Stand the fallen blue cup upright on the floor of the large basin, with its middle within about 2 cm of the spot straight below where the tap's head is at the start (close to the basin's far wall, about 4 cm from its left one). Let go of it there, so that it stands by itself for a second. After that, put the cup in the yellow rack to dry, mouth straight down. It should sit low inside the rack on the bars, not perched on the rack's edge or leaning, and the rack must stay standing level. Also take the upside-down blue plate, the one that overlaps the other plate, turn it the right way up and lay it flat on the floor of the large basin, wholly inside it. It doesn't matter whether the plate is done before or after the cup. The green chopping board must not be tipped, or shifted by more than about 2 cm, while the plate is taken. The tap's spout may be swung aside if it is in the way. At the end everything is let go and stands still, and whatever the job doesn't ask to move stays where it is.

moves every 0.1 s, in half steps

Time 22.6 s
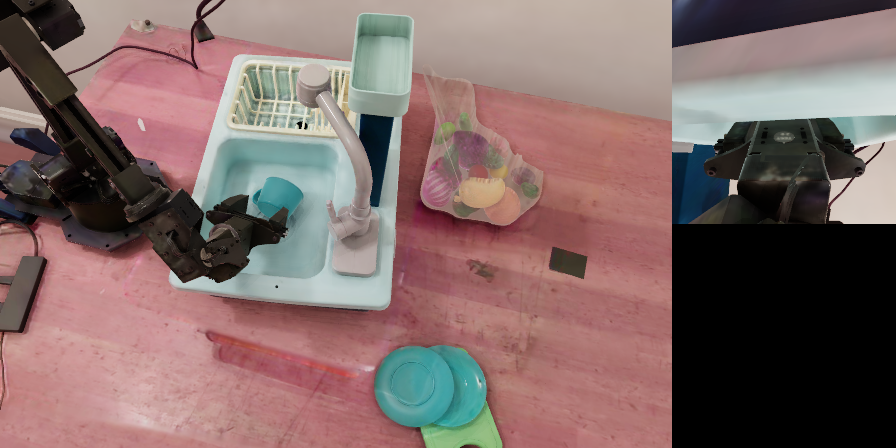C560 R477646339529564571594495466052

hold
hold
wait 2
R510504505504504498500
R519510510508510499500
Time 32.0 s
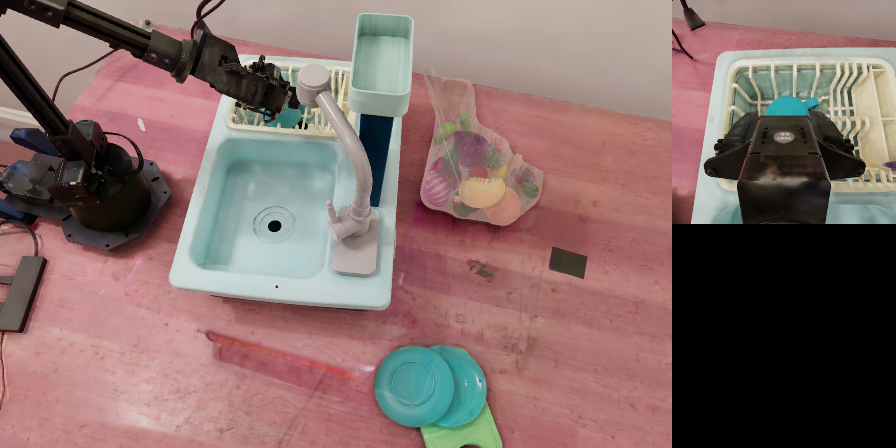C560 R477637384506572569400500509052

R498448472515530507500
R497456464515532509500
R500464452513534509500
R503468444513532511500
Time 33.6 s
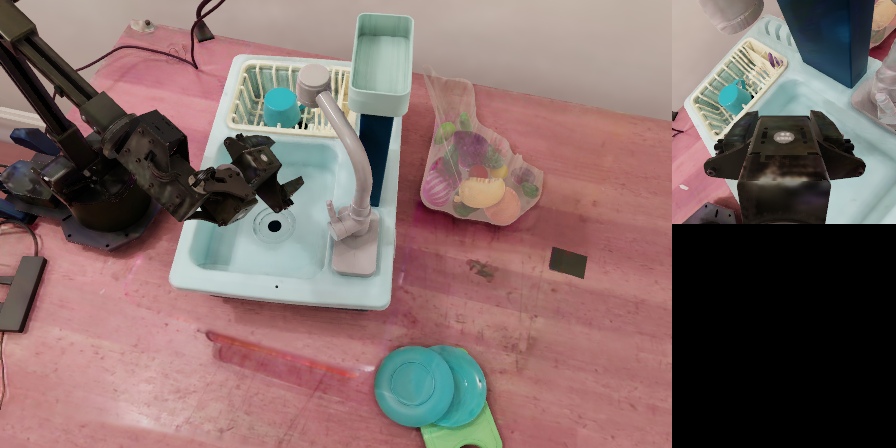C560 R483624343541560568436466569052

R509502445509520511500
R515500436511522513500
R511502445509518509500
R515506446511520509500
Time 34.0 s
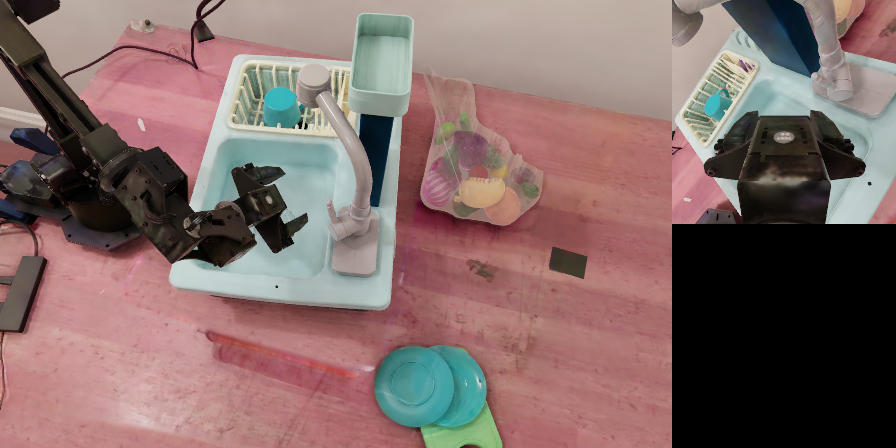C560 R487624331548559564452457576052

R523506438513524511500
R519506446511520509500
R522508448511520509500
R529510441511524511500
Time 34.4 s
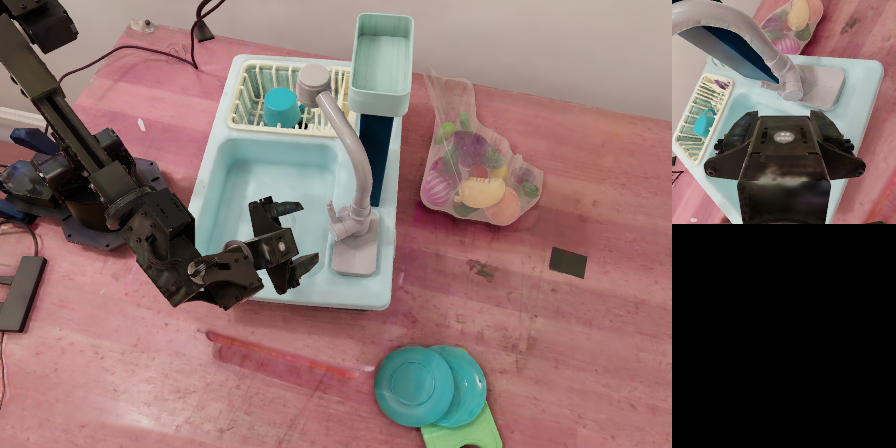C560 R492625319554558560468448579052

R526510450509520507500
R526514450511520507500
R533516443513526511500
R528516451509520509500
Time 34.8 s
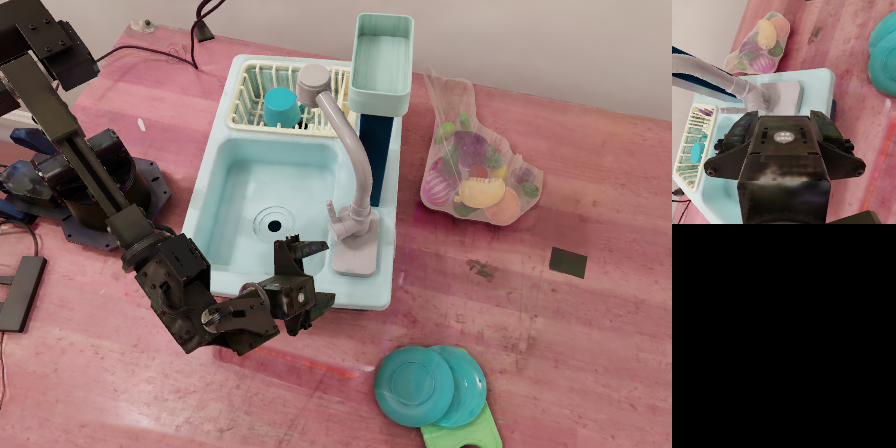C560 R497628309560557556484439578052

R530520453509520507500
R538522447513526509500
R530520457511518507500
R530524457509518507500
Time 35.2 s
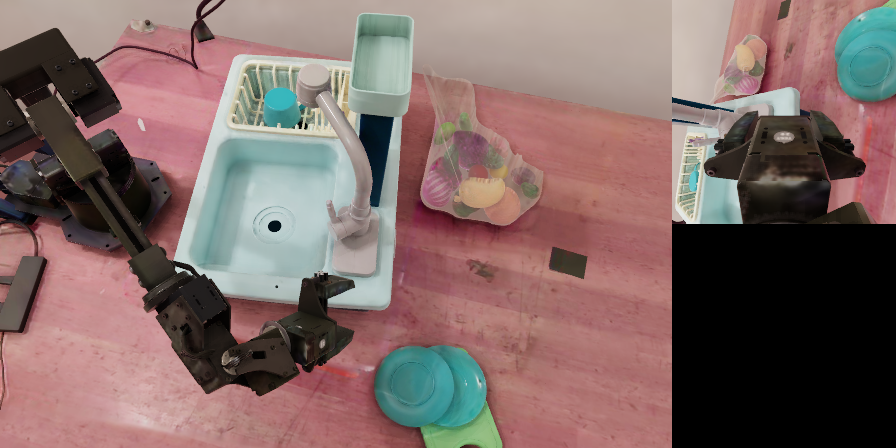C560 R504631300565557551499433574052

R540526450513526509500
R529524461511520507500
R529526463511518507500
R538528453513526509500
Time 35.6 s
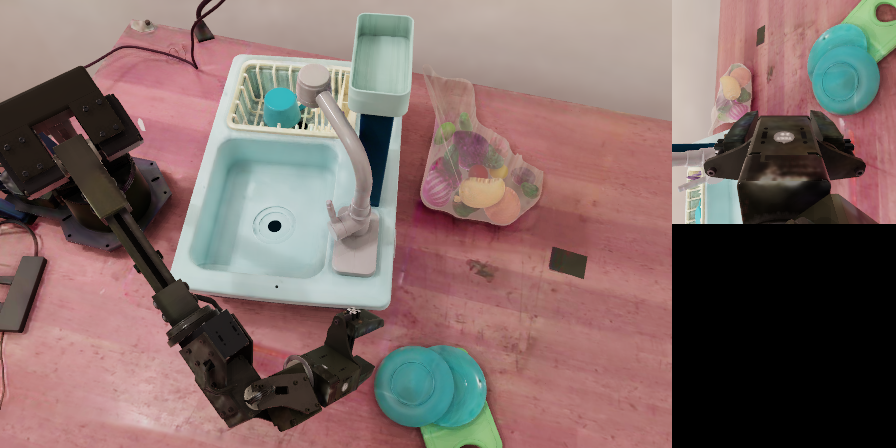C560 R511636291570556545516428567052

R529526465508518505500
R529530467511518507500
R539530458515528509500
R526524472508516505500
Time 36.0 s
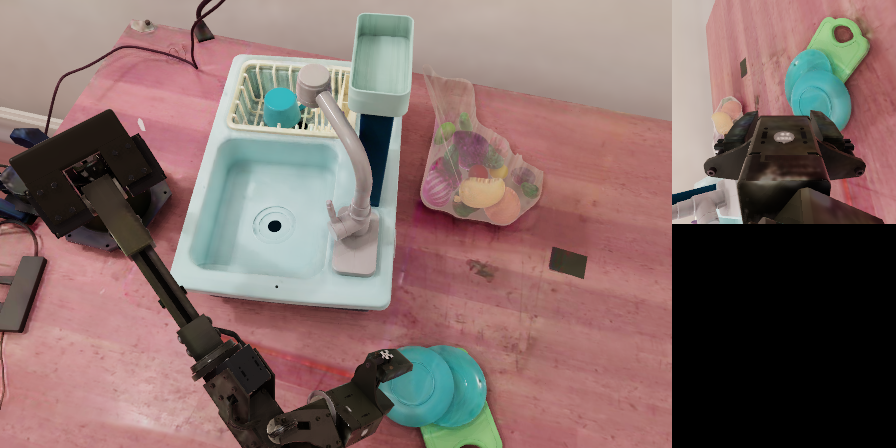C560 R517641283574557537530423557052

R526530478511516507500
R537534467513526509500
R537544465515528511500
R530546473515524511500
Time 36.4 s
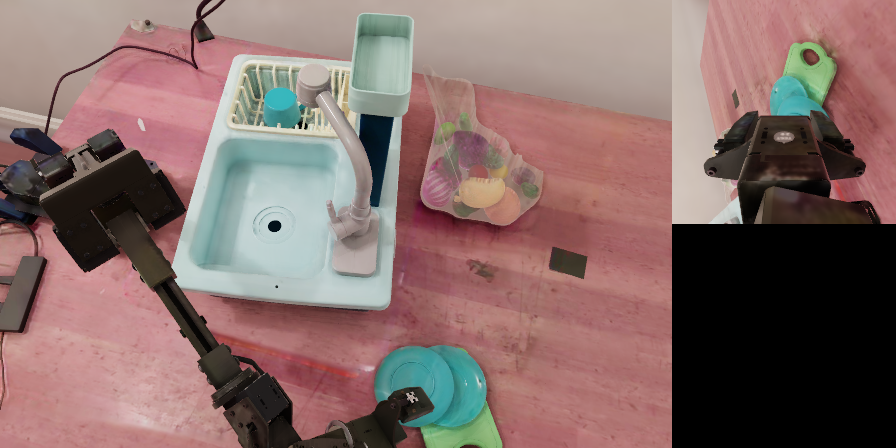C560 R523648274577557528545420540052

R519530482509514507500
R515526491509512507500
R517526492509514507500
R516526495507512507500
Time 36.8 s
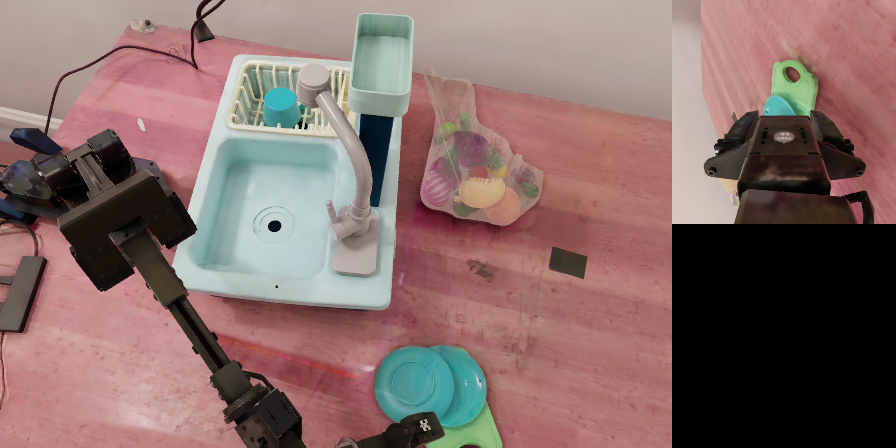C560 R525652270578558523552419527052

R514522499505508508500
R512518503502504504500
R510516505502500500500
R509514507
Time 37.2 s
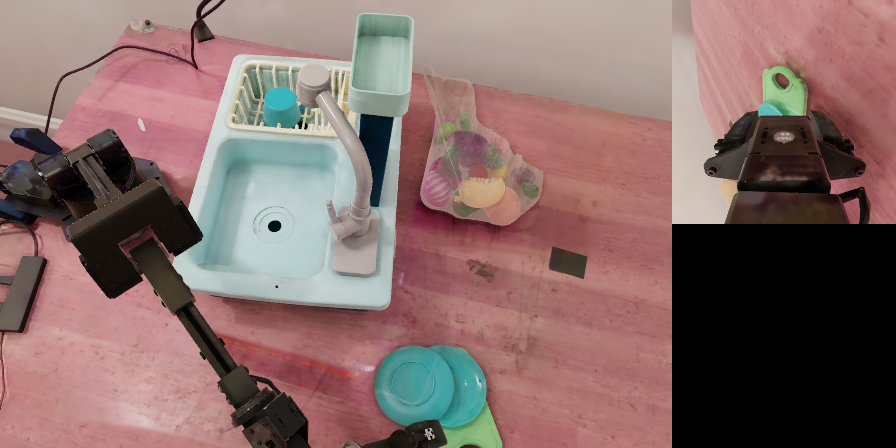C560 R526655269578559521555420523052

R506514505
R506512505
R508514505496498498500
R506510505
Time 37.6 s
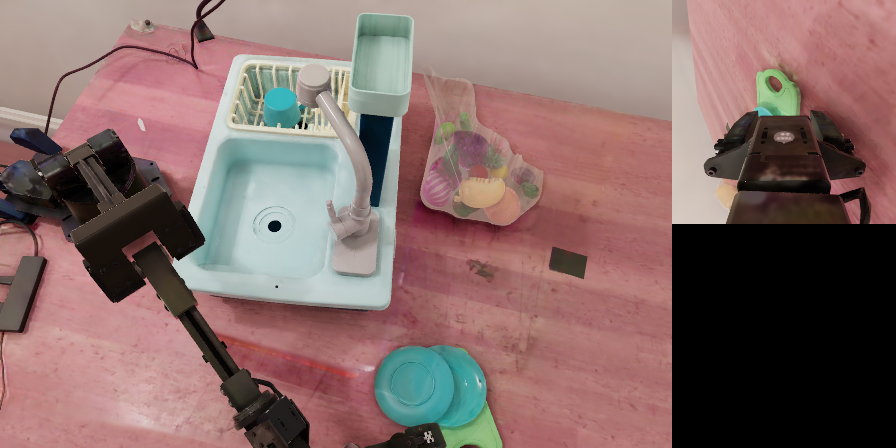C560 R526658268578559521555420523052

R507504507
R507500507
R507502507
R507500507
R507502509
R505502508
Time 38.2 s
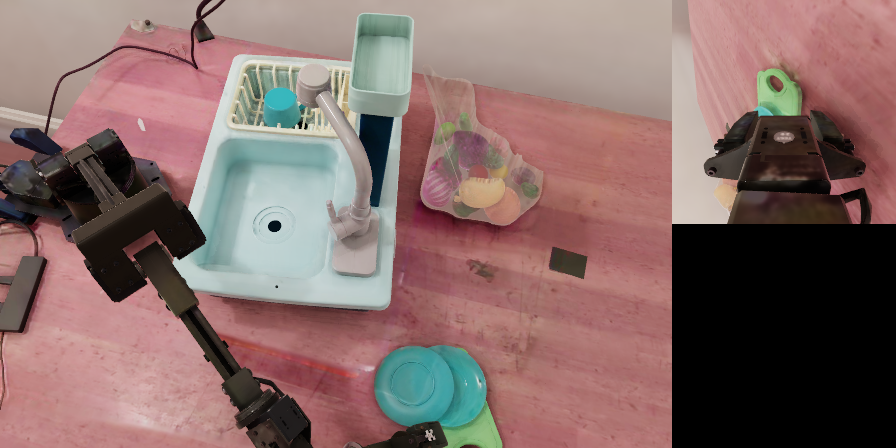C560 R527658269578559521554420524052

R504502504
hold
hold
hold
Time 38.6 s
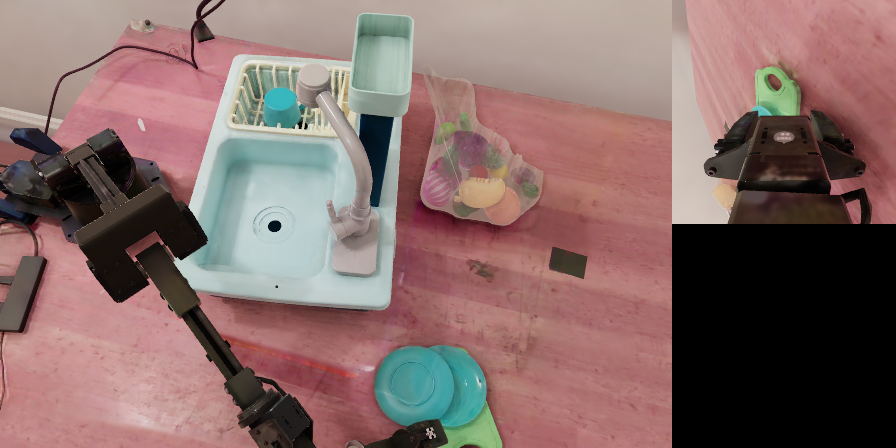C560 R527659270578559521555420524052

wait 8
R497508506502498502500
R497518512
R494514525502484502500
R493506535502472502500
R494506541502468500500
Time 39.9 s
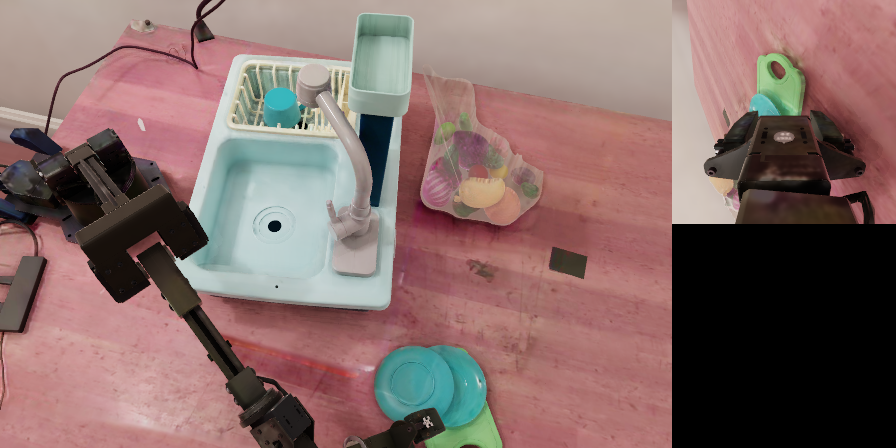C560 R526659273576558530550419530052

R495510539502470500500
R493510539502470502500
R493508539502468500500
R491510537502468500500
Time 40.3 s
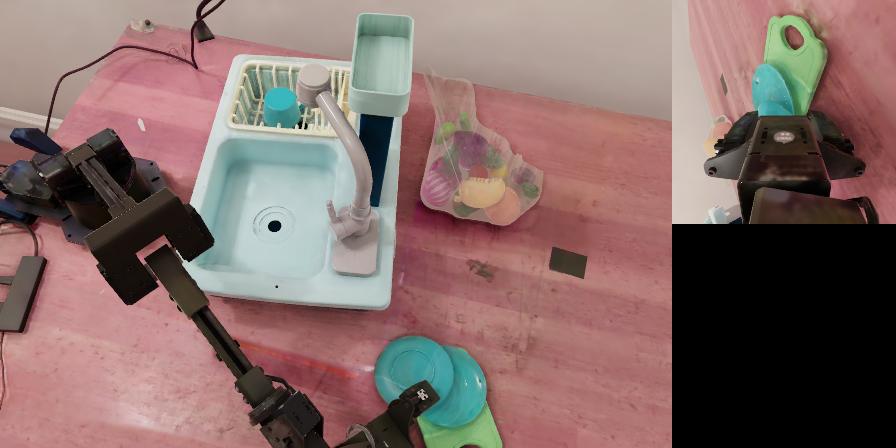C560 R526659281569556545542418539052

R491510535502470500500
R489510537502470502500
R489510537502468502500
R491508533502470502500
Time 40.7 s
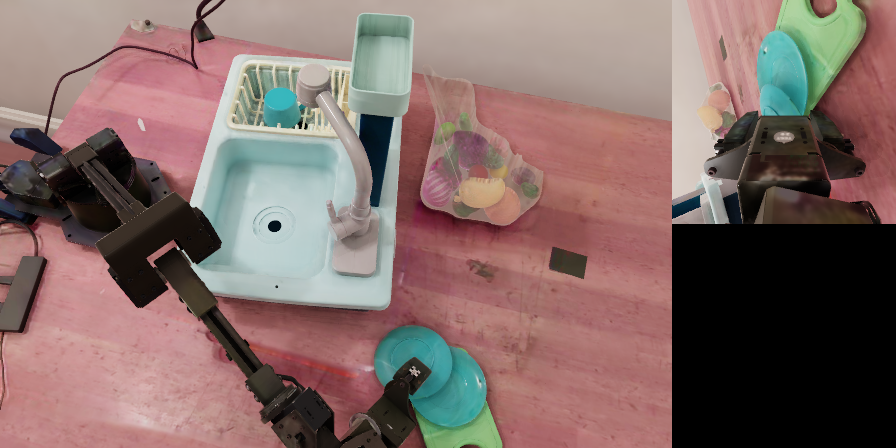C560 R524659288559555559532417545052

R490510529502476502500
R490510523502480502500
R493510517502488502500
R493510515500488502500
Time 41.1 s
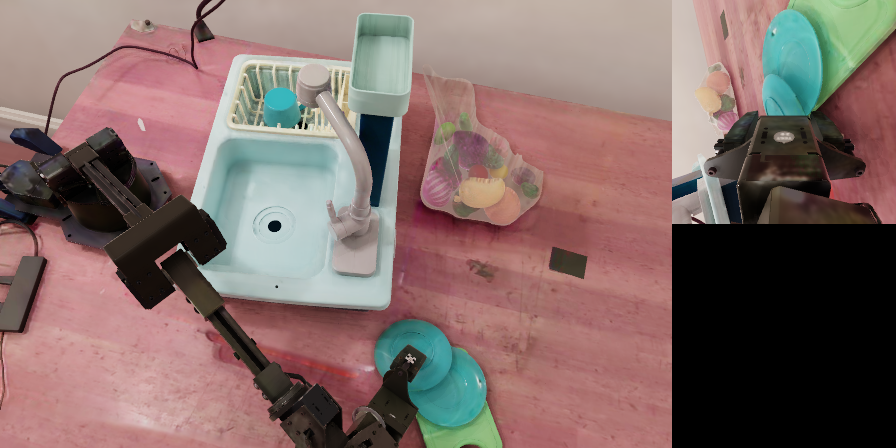C560 R523658291553554565527416548052

R491510517500486502500
R492510521502484504500
R490510521502482504500
R493510515500488502500
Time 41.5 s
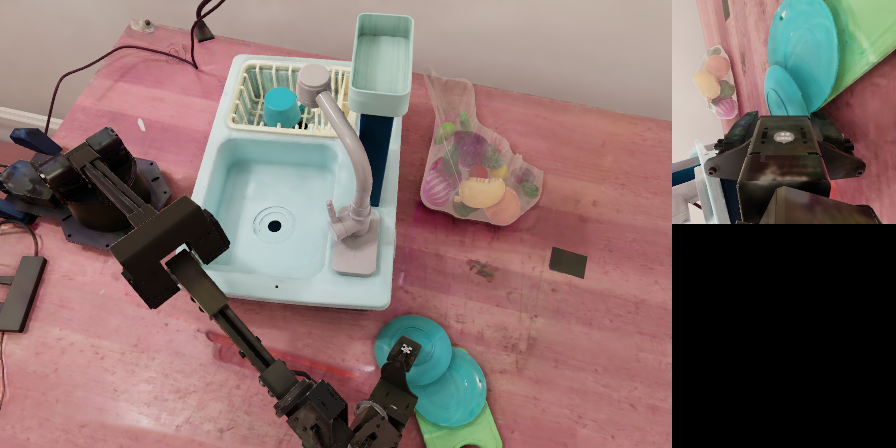C560 R522658294547554570522416550052

R495510508500494502500
R495510506
R497508506
R496506504
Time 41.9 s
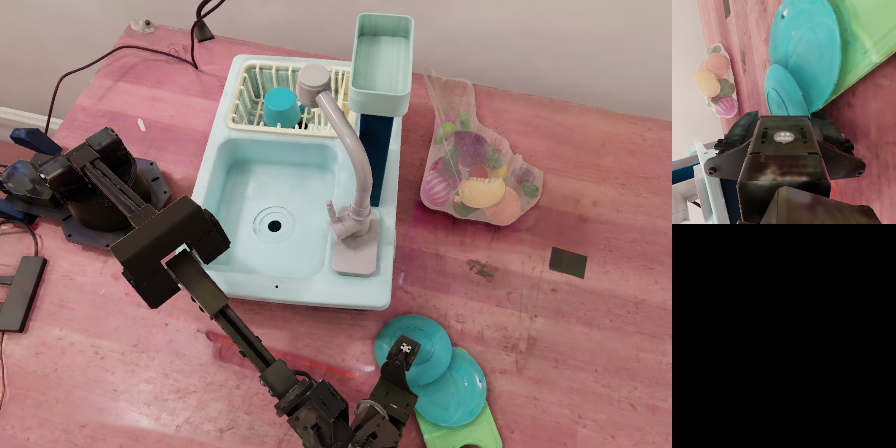C560 R522658295547554570521416550052

R496508504
R498506504
R498506504
R498504502
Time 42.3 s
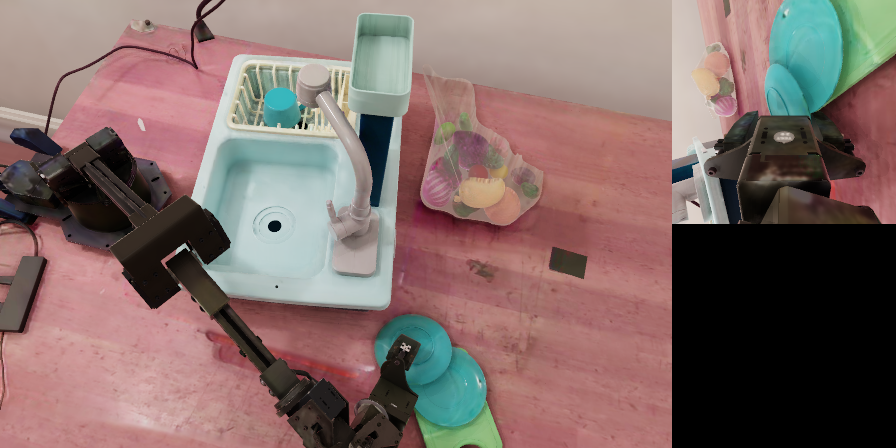C560 R522658295546554570520416551052

R498504502
R498504502
R498504502
R498504502
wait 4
R495484506510504495494
R491466513519508488494
R497458512523506484487
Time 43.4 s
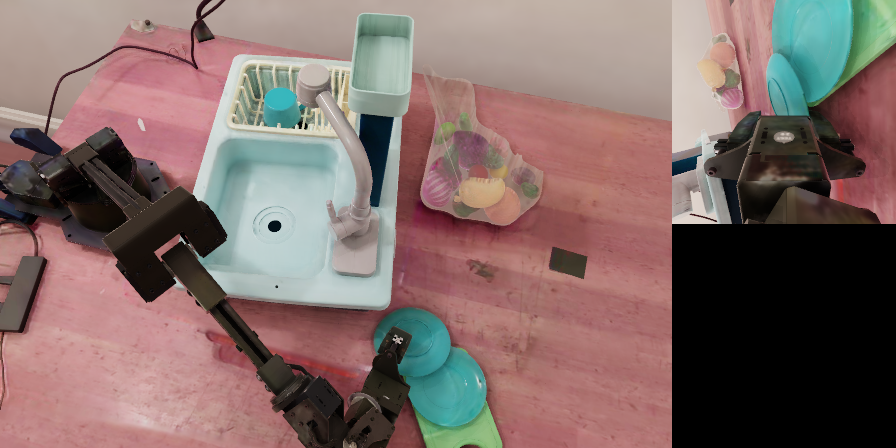C560 R520658299546548575520412544044

R500452502521504482487
R508458497521506484487
R512468495521508486487
R542476524521508484487
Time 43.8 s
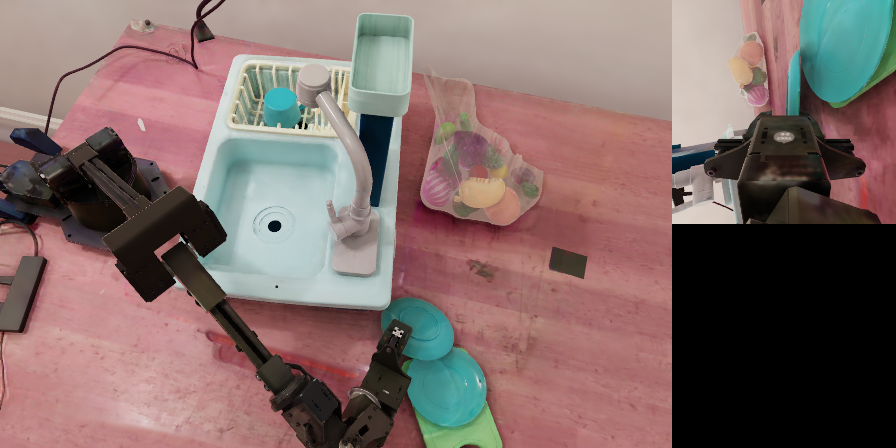C560 R521654301548534580513406532026

R573482558521508484487
R556484545511504489488
R526484520501500494490
R509480489499506494493
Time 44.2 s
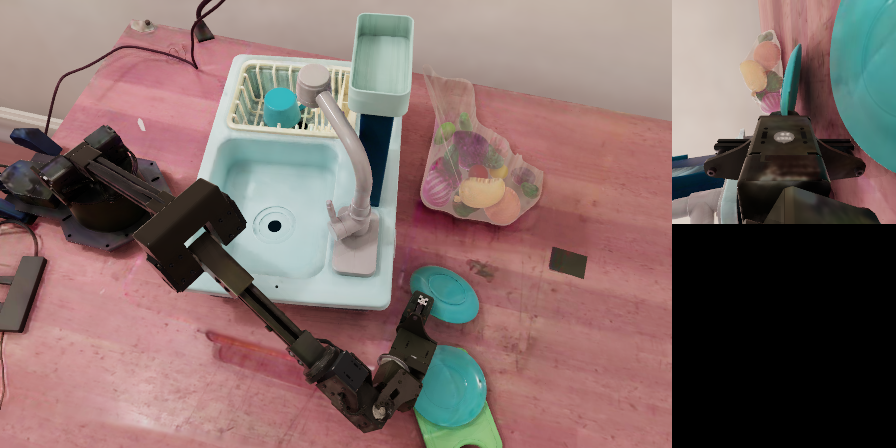C560 R529654313547524585508403523007

R506480475499510494495
R506480477499510494495
R504480478500510496500
R502484482500508496500
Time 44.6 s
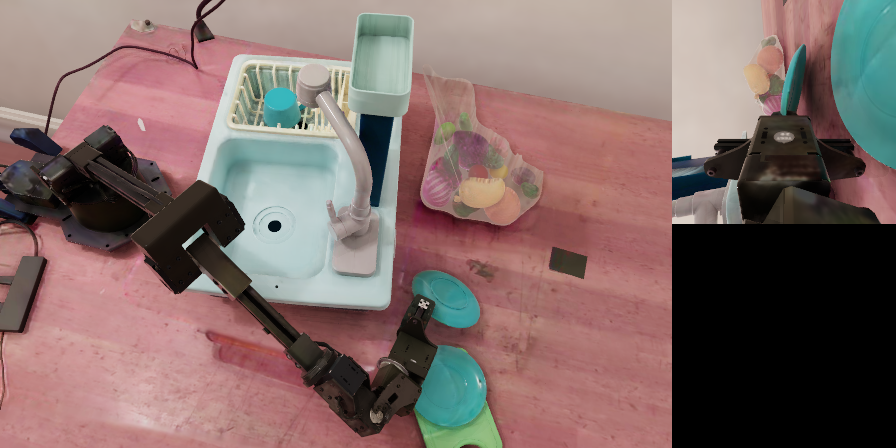C560 R529653311549523584508403522004

R503492490500504498504
R501496494
R502496498
hold
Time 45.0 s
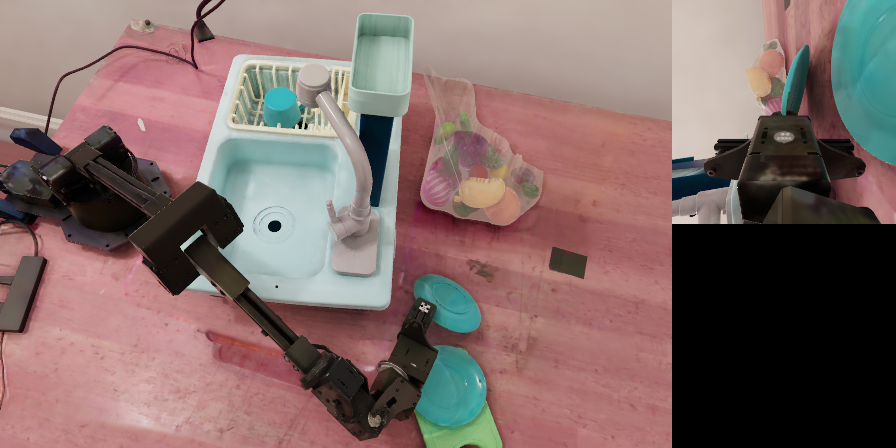C560 R530652310551523583507403522004

hold
R496476496498498500500
R489454491496494500500
R489444487498496498500
R491442485500498496500
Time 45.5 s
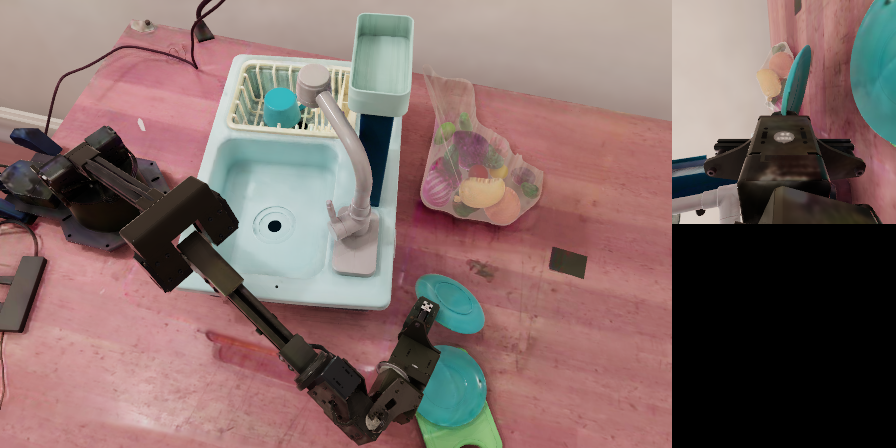C560 R529645307552524582508403523003

R493464493
R496486500
R496494504
R496494504
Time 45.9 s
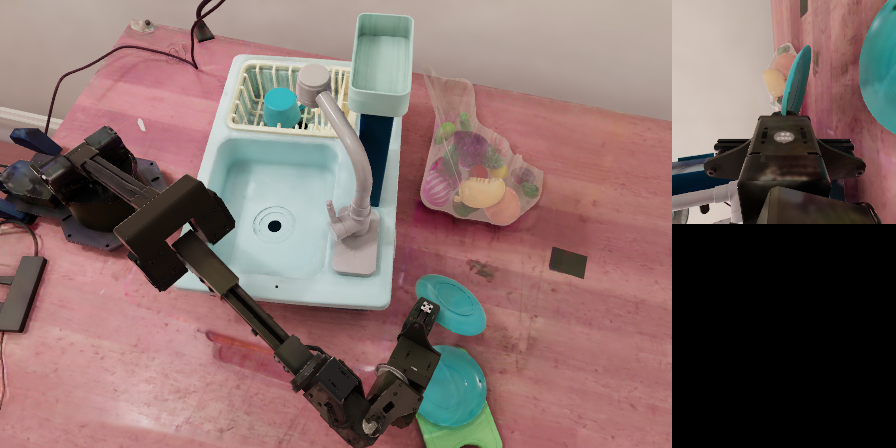C560 R529643306552524582508403523003

R496496504
R498498502
R500496502
hold
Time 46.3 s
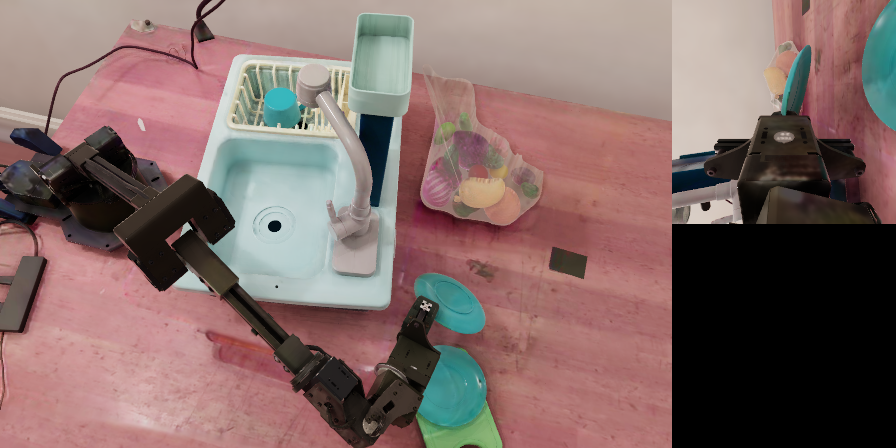C560 R528642306551524583507403523003

hold
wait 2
R495482494501506514500
R489462489503514530500
R479436486501518536500
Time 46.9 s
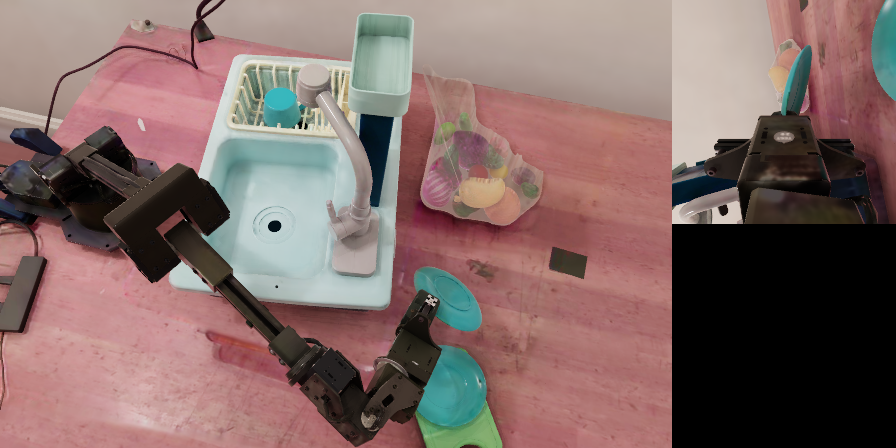C560 R527637306551528581522404520003

R466428481504522542500
R458426480506524544500
R454428482506524544500
R453434486504524544500
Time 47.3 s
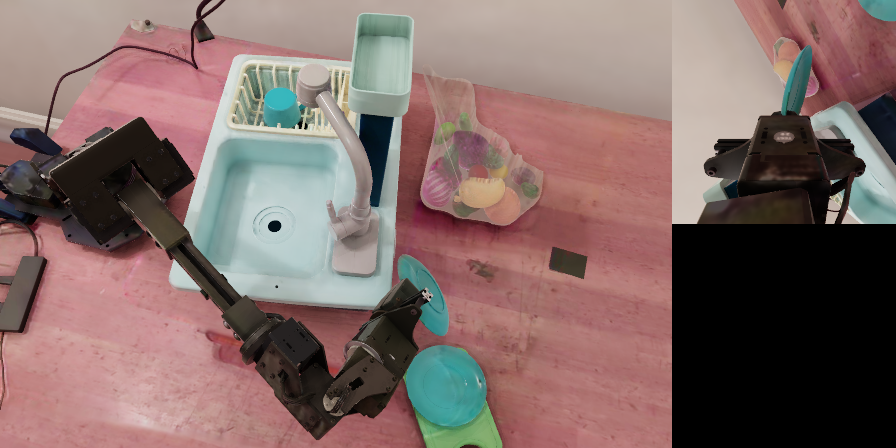C560 R519623303553542574555417508003

R451440488504524544500
R445450495506524546500
R444462497504524546500
R444474499504522546500
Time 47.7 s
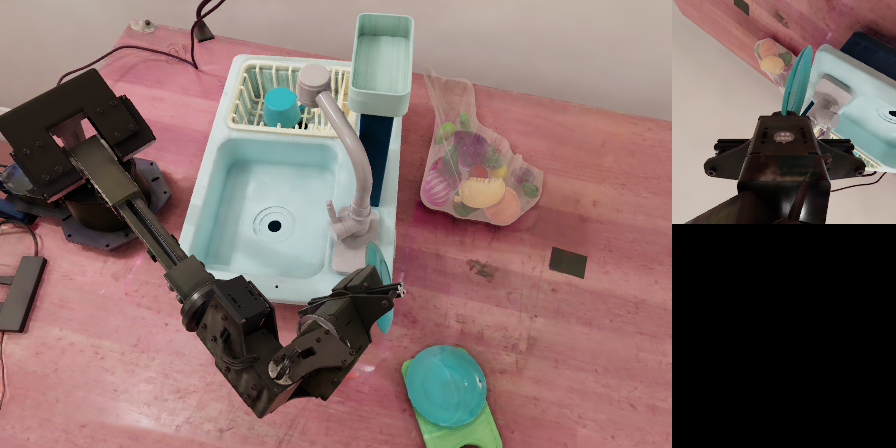C560 R508614301548557567580441493003

R444482503504520546500
R447492509506520546500
R449496512506520546500
R452502522506518548500
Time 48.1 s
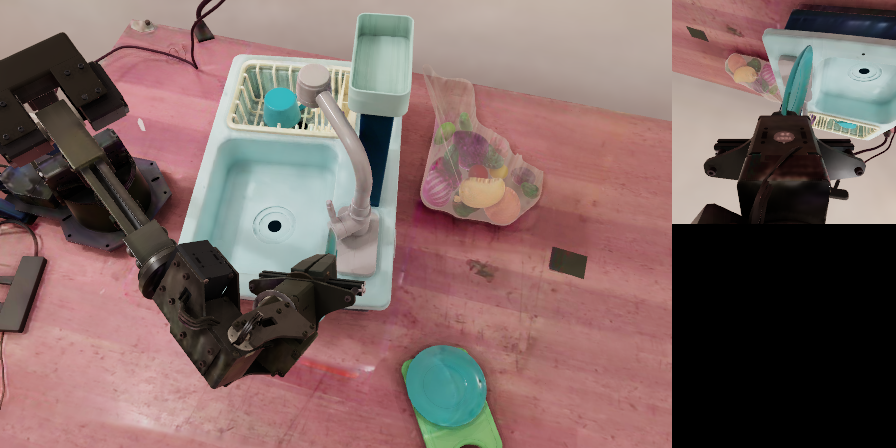C560 R497613304536568564593472478003

R456506528508518547500
R463514535508520547500
R467520541508520547500
R476526546508520545500
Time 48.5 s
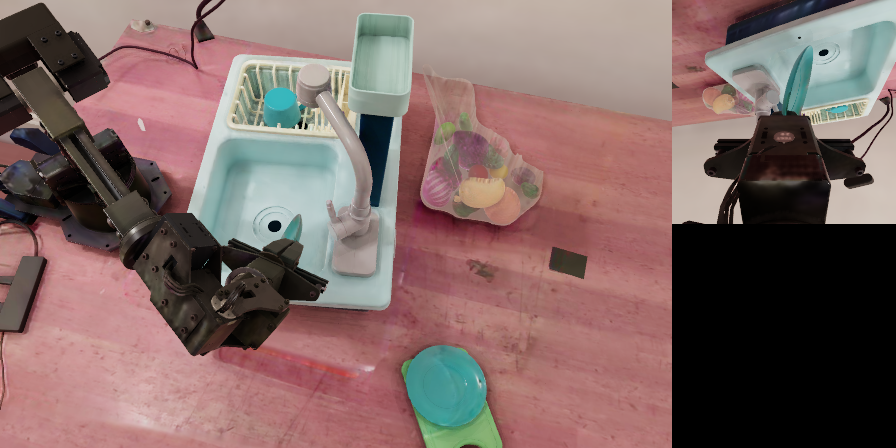C560 R488616309521574564591508460003

R483532554508520545500
R487540559508520547500
R493546559508522545500
R497554562510522545500
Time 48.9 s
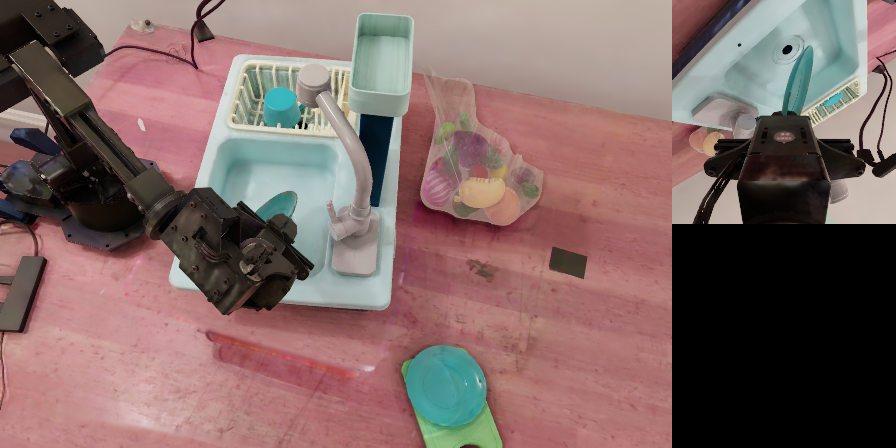C560 R485624321507573568574542448003

R500558564510522547500
R502562564510522547500
R503564562512524547500
R503558552509520539500
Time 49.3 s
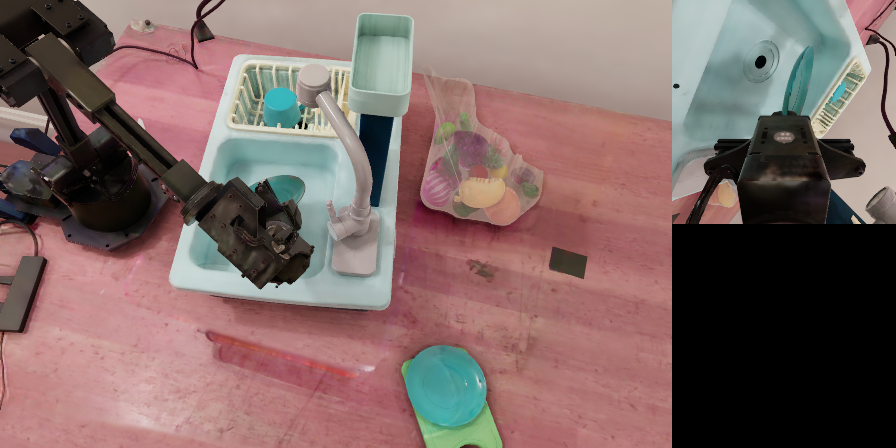C560 R484634332497569572546565440003

R502552542507516532500
R501544536506516528500
R501540530506514526500
R500526520505506514500
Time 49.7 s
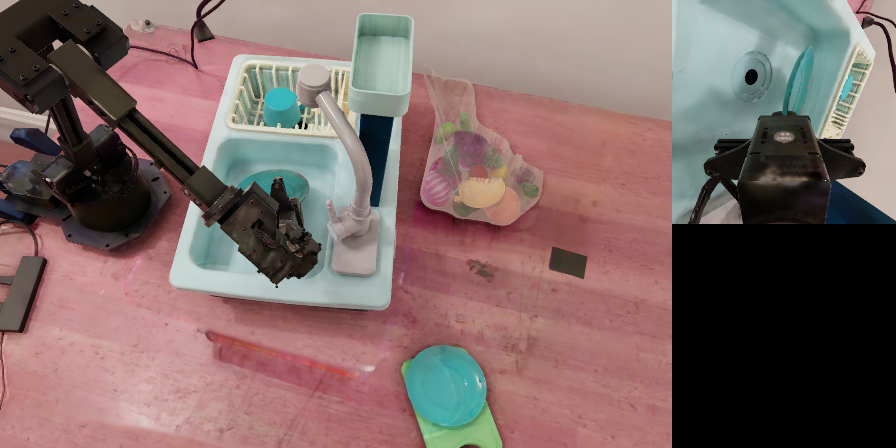C560 R484640337493566575527574438003

R501514510
R503508506
R503508506
R503508506
R503508506
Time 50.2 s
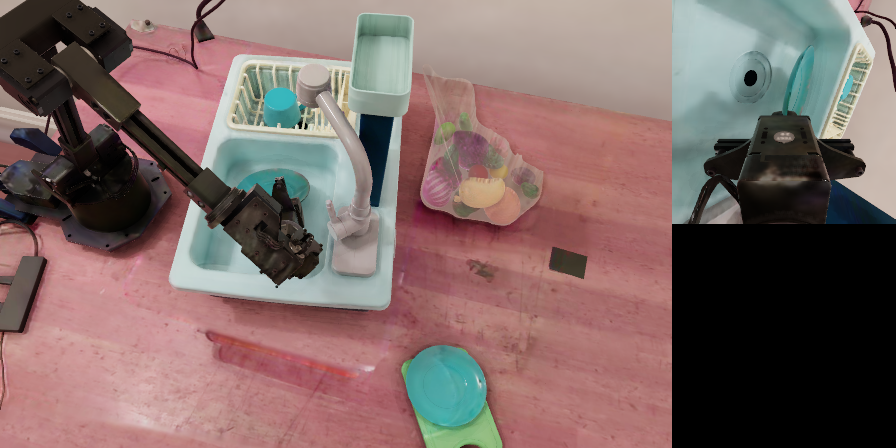C560 R484641338492565576526575439003

R500506504
R498504502
hold
hold
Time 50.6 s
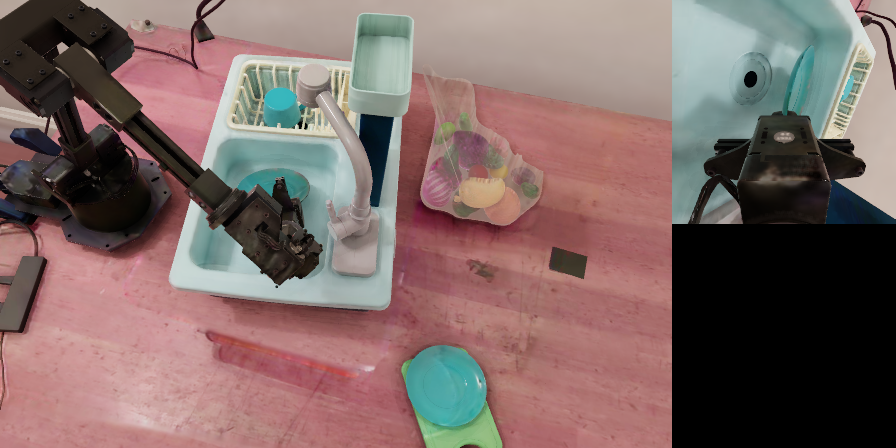C560 R484642339492564576525575439003

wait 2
R500508496500500498500
R499518492500500496500
R497524492500496496500
R493526493498496498500
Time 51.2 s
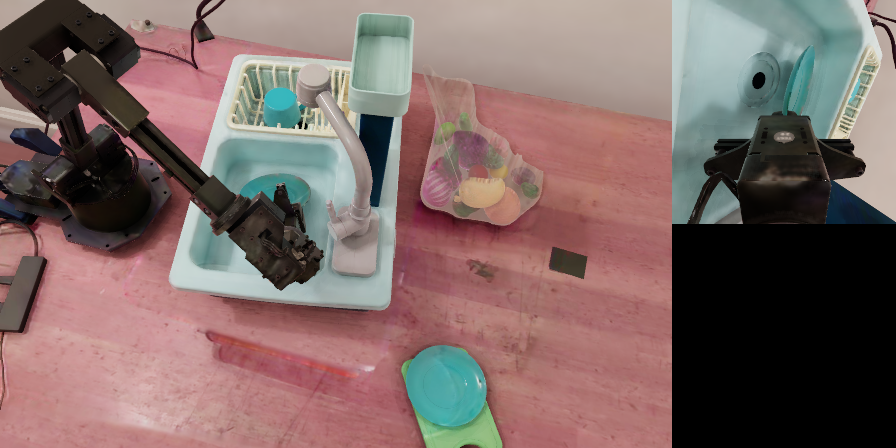C560 R484645338492565576528575439003

R494526495
R495522494498498498500
R497514494
R498502500498498500514
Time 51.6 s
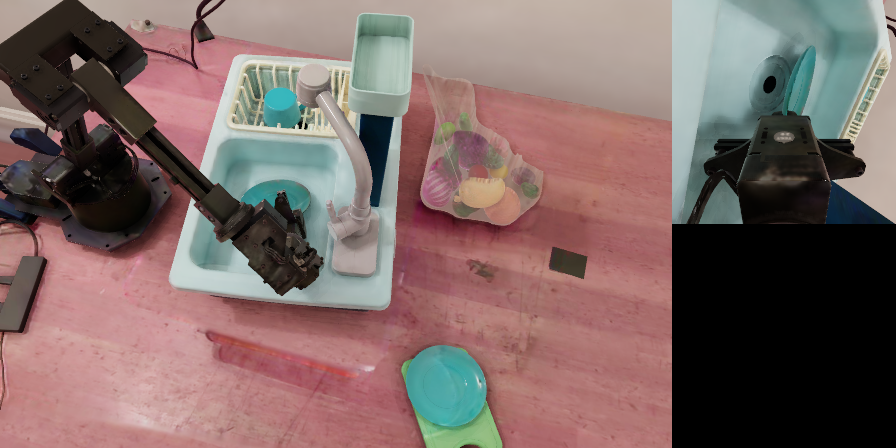C560 R484649338492565576529574439005

R497496506494498501511
R495498506494498499516
R495500506494498499510
R495498506494498499516
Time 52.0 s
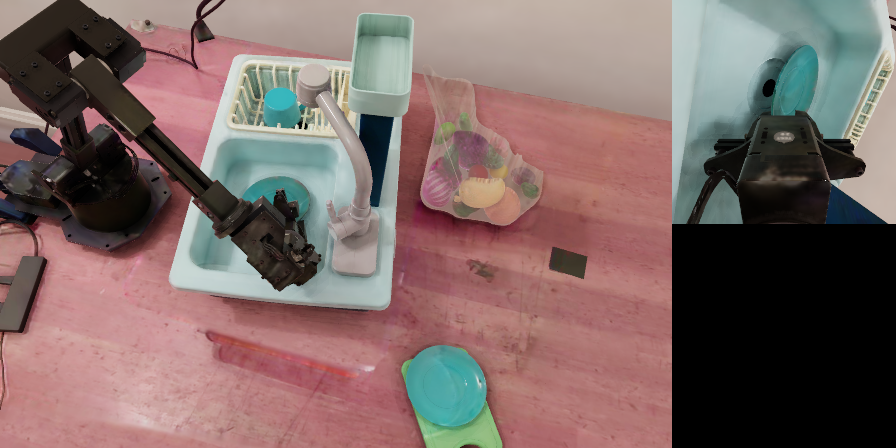C560 R484650340492566575529573438026

R495496506494498499512
R494498505494498501516
R494498505492498501511
R496498502494498501506
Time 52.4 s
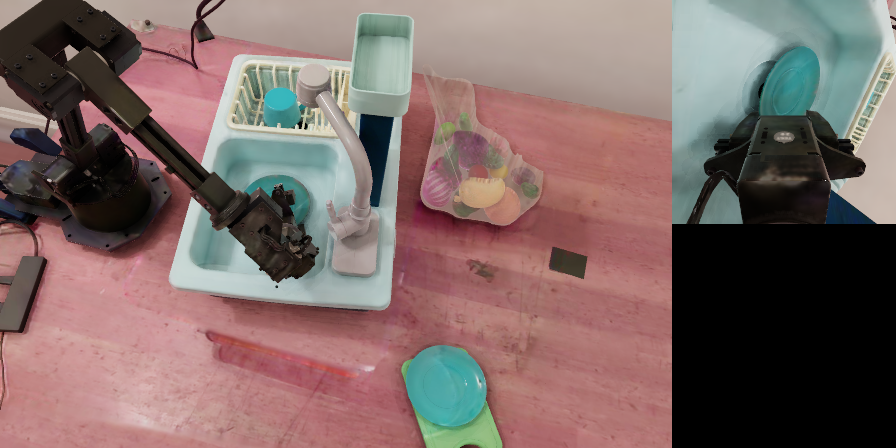C560 R483650341492568573529572436045

R498496500
R498496498
R498498498
R498498498
R498496498
hold
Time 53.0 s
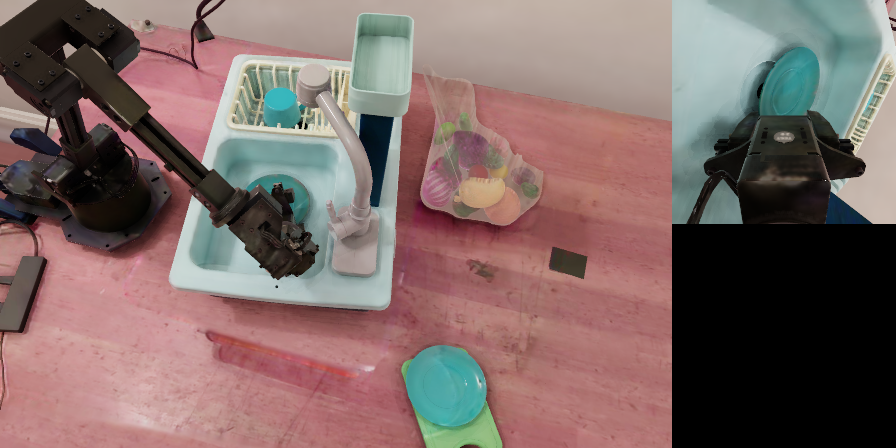C560 R483650341492569572529571436045

hold
hold
R501490484
R502478472
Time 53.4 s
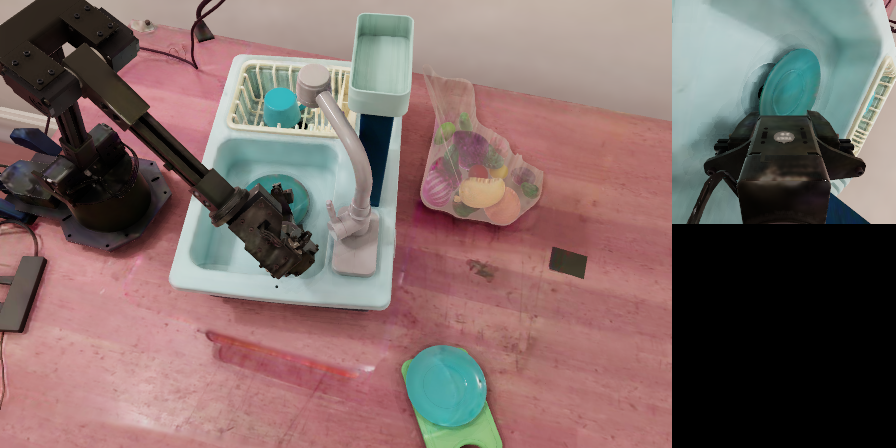C560 R483649340491569571530571436045

R501470468
R499466470
R494450472
R490436473
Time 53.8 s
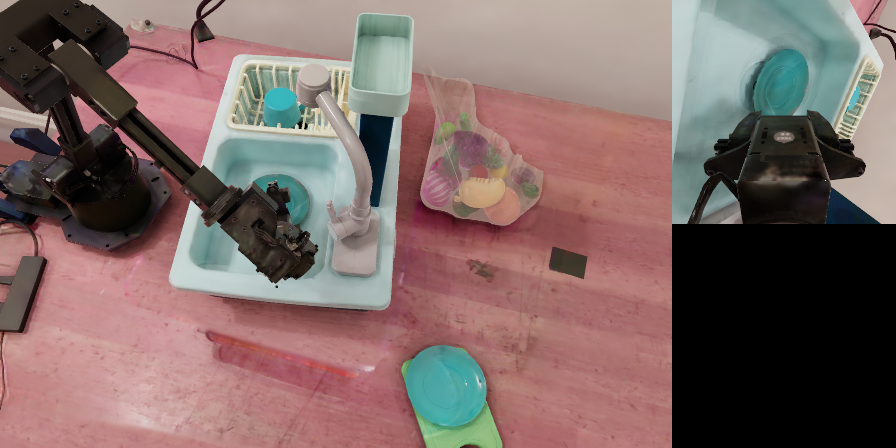C560 R482641336490569572530571436045

R472426476502504498500
R454424482
R440420483
R434418484
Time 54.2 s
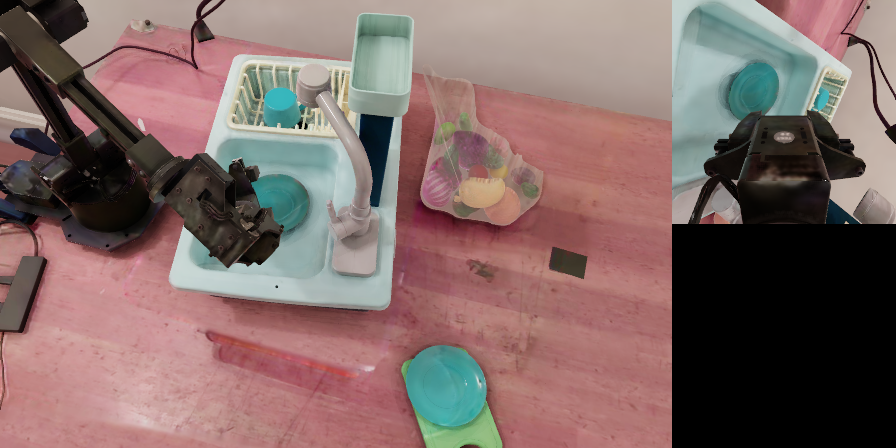C560 R473625333491569572531571436045

R459450490
R485484493
R496498498
R496500496
R496502496
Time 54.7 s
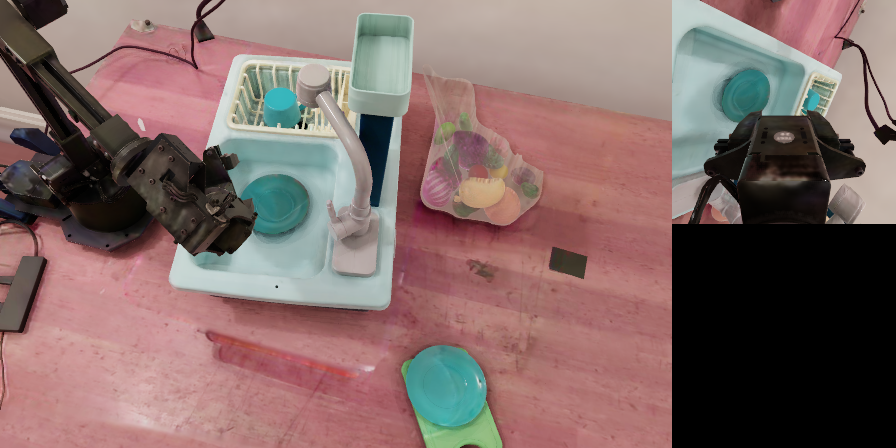C560 R470621333493570571531569435045

R496500496
hold
hold
hold
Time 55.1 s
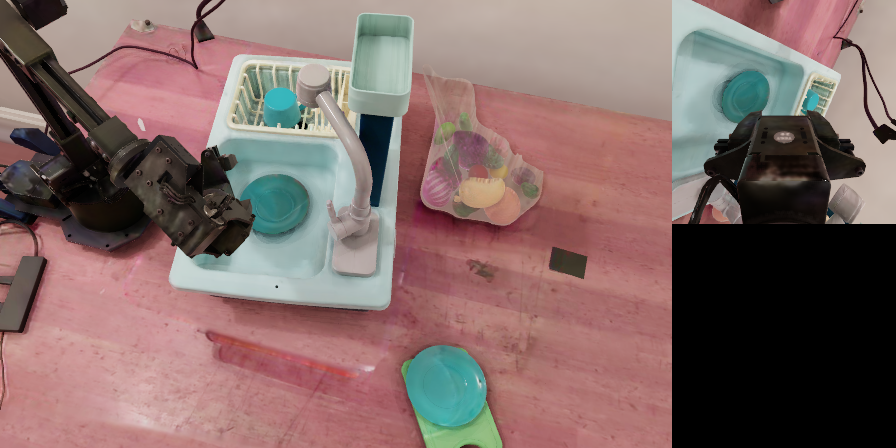C560 R470621332493570571530570435045

hold
hold
hold
hold
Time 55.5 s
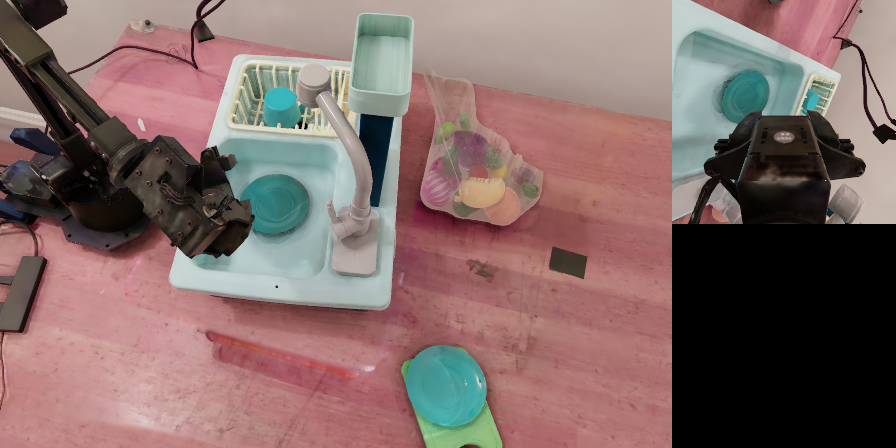C560 R470621332493570571530570435045

hold
hold
hold
hold
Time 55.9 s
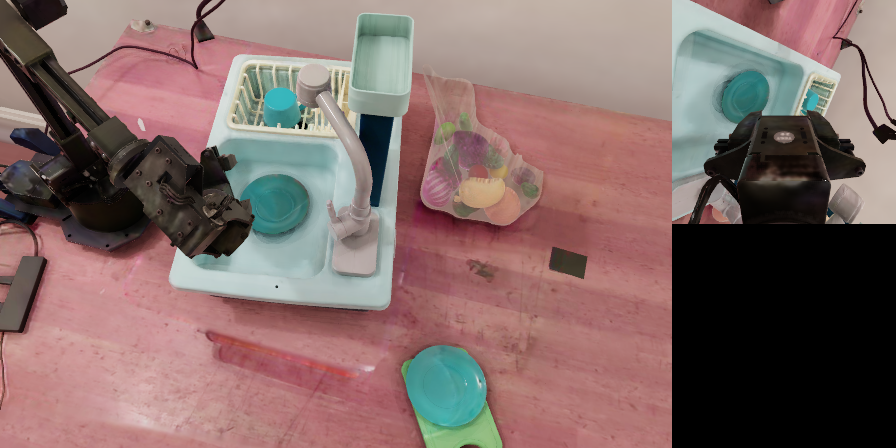C560 R469621332493570571530570435045

hold
hold
hold
hold
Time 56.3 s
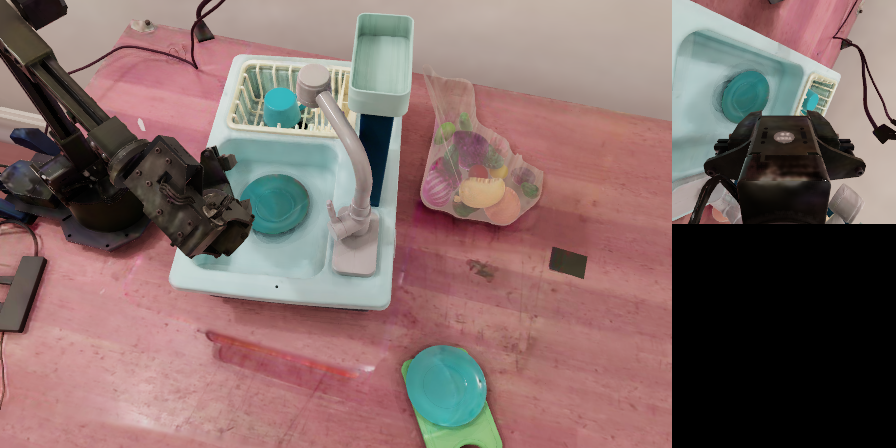C560 R469621332493570571530570435045

done
